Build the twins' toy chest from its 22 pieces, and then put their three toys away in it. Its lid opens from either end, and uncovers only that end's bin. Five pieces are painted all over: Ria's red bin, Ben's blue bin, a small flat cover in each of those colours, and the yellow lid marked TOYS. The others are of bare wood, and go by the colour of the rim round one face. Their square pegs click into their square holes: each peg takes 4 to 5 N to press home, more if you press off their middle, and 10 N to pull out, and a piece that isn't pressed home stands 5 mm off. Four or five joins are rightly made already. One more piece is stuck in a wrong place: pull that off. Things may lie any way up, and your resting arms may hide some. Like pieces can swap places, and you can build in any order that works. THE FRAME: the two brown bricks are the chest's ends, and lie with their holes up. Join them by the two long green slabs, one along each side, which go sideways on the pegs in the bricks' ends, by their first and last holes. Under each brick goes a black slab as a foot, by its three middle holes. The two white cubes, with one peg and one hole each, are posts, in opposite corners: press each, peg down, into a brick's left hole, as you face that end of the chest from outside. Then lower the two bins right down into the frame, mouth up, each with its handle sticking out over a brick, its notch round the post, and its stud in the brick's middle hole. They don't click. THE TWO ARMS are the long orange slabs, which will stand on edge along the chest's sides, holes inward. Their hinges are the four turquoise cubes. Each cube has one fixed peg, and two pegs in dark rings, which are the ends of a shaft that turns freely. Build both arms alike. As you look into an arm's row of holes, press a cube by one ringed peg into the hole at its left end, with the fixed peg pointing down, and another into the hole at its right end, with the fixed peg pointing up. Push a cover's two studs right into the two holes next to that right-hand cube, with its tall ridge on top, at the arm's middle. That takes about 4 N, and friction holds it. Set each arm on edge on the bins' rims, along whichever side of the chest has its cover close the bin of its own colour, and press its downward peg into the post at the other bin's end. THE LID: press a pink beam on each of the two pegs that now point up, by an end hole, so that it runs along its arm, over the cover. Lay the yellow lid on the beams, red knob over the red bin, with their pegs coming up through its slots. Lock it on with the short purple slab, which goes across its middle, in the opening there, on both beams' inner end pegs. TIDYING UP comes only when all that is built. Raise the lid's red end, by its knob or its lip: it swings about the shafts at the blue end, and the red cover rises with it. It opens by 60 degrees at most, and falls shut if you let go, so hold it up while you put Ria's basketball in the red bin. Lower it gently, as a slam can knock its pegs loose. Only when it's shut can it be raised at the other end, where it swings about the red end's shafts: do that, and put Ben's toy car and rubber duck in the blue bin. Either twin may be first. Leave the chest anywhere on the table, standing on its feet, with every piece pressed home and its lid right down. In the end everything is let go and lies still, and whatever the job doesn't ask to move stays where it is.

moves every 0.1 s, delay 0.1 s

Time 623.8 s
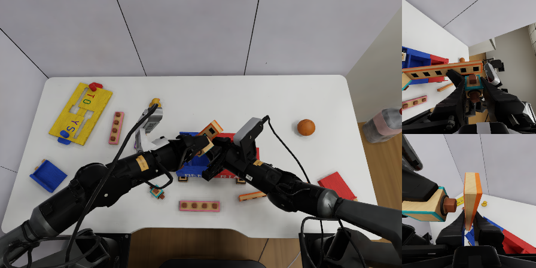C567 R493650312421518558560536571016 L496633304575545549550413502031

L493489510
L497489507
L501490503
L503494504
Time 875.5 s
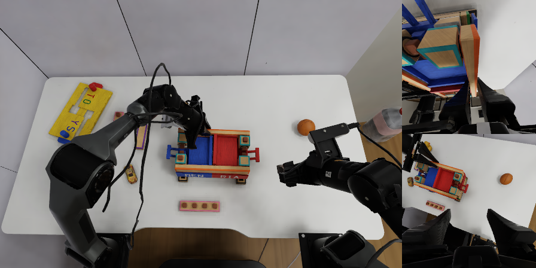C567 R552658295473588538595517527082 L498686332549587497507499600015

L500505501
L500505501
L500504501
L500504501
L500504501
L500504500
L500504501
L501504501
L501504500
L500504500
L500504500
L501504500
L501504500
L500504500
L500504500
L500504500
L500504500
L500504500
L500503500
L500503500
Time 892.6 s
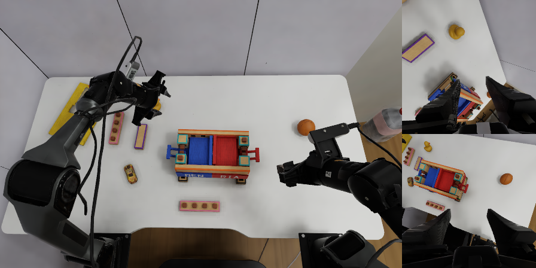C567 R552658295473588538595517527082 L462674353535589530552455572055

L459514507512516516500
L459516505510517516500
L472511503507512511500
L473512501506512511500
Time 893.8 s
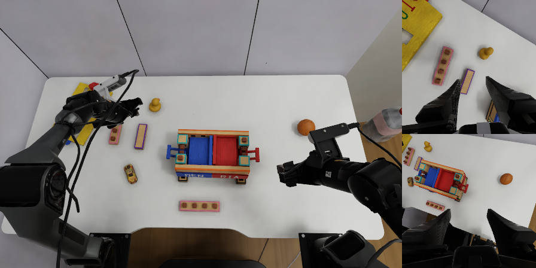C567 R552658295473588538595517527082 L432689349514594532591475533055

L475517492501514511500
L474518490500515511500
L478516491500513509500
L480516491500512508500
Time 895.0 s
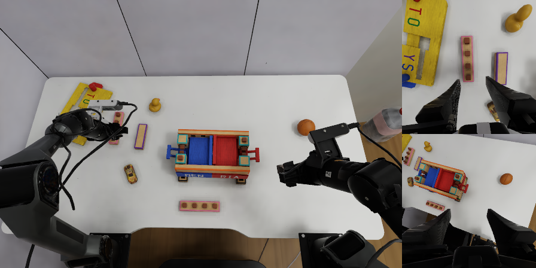C567 R552658295473588538595517527082 L415700339502596527600498499055

L493509496499505503500
L494509496499504503500
L496507498500503501500
L497506499
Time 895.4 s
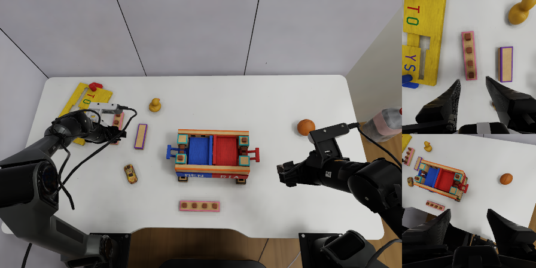C567 R552658295473588538595517527082 L413701338500597526600501494055

L498505500
L500504501
L501504501
L501504501
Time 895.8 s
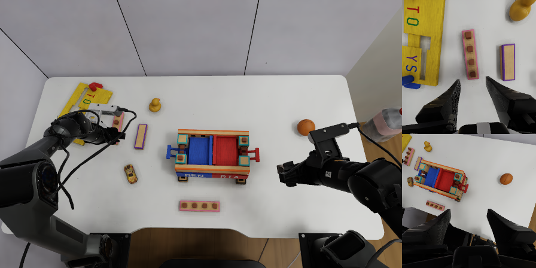C567 R552658295473588538595517527082 L412702337500596526600502492055

L501504501
L501504501
L501504501
L501503501
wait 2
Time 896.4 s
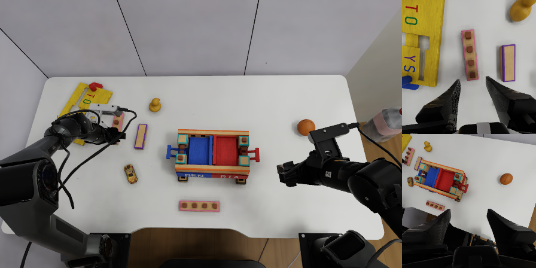C567 R552658295473588538595517527082 L413702338500596526600502492055

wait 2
L500509502
L501517504
L501522505
L502523506
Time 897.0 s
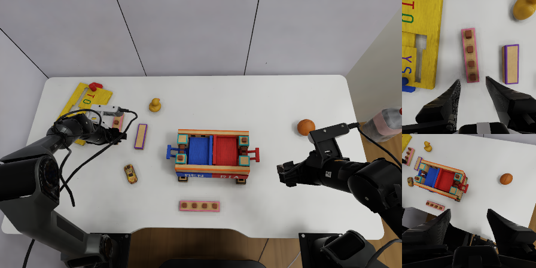C567 R552658295473588538595517527082 L413706338500597526600501493055

L502518506
L501514505
L501508504
L501505503
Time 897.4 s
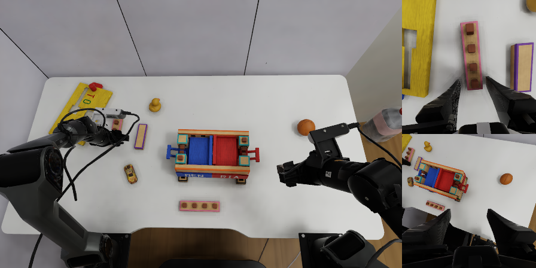C567 R552658295473588538595517527082 L412712339500597526600501493055

L502502503
L502500503
L501499502500500500460
L501499502500500500460
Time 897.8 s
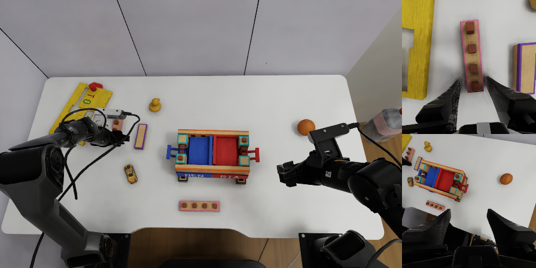C567 R552658295473588538595517527082 L412713340500597526600501493048

L501499502500500500460
L501499502500500500470
L501499502500500500470
L501499502500500500470
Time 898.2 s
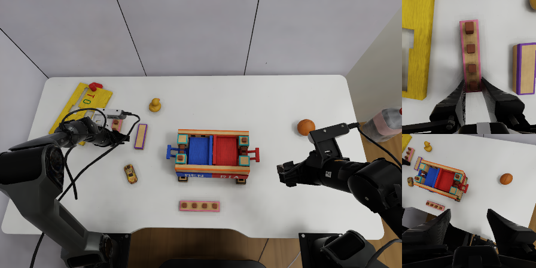C567 R552658295473588538595517527082 L412713340500597526600501493031

L504485502500502500490
L508470502500504500490
L520465503500511501490
L532465505501518502490
L527477504501516502490
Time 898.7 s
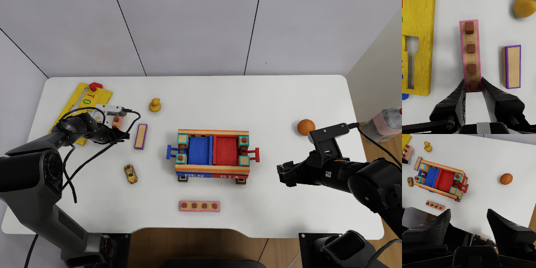C567 R552658295473588538595517527082 L416707340502597525599501488031

L529478503502518502490
L532476503502520502490
L526479503502517501490
L529477503503518501490
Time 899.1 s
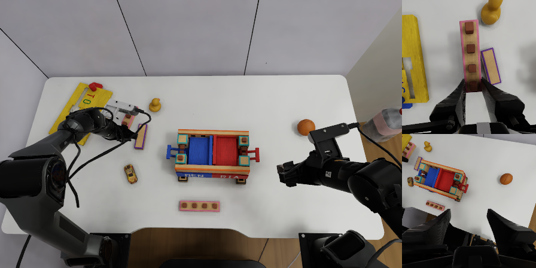C567 R552658295473588538595517527082 L425702341506597525595502470031

L533474502503520501490
L542470501504523501490
L544468499504525500490
L544468496504525500490
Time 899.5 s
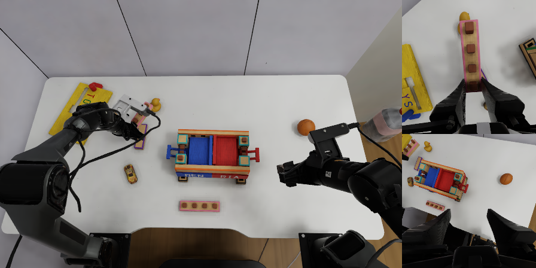C567 R552658295473588538595517527082 L435695342510596525586504450031

L544468493504525500490
L543469490504525500490
L542470488504525500490
L529477491503517500490
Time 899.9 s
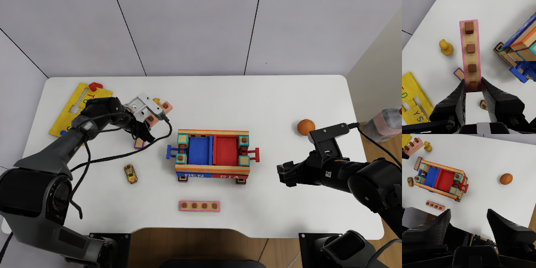C567 R552658295473588538595517527082 L449688340516595525569507428031

L529478488502517500490
L531477485502519500490
L536476479502524500490
L537477475502526500490
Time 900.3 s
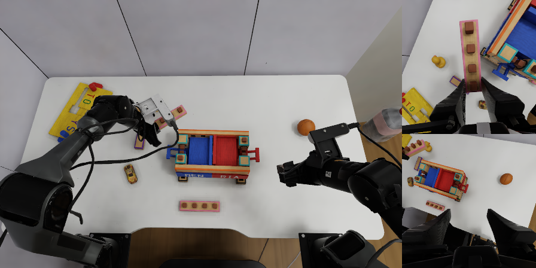C567 R552658295473588538595517527082 L458683336521595522553508416031

L534480471501526501490
L532483468500525501490
L529486466498524501490
L525489467498523501490
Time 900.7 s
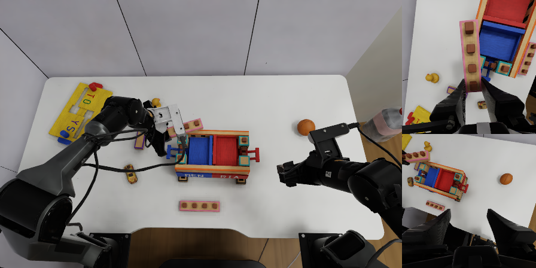C567 R552658295473588538595517527082 L469679328525596516528508404031

L519490474498517500490
L514492477498514500490
L511494479498512500490
L510495480498511500490
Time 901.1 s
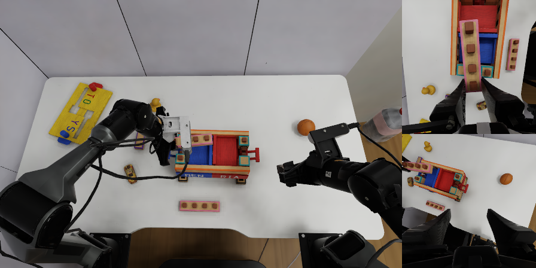C567 R552658295473588538595517527082 L475678320526596509510506401031

L508495481498510501490
L506496485498507500490
L504498487499506500490
L503500488499505500490
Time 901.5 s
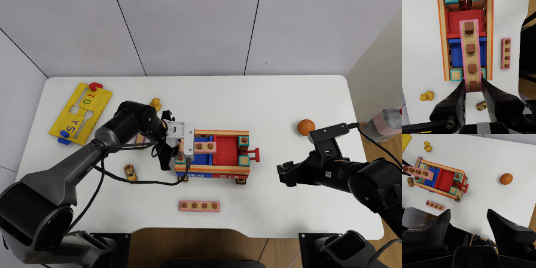C567 R552658295473588538595517527082 L477678316526596505502505400031

L503501487498505500490
L503501487498505500490
L503501488498505500490
L503501490499504500490
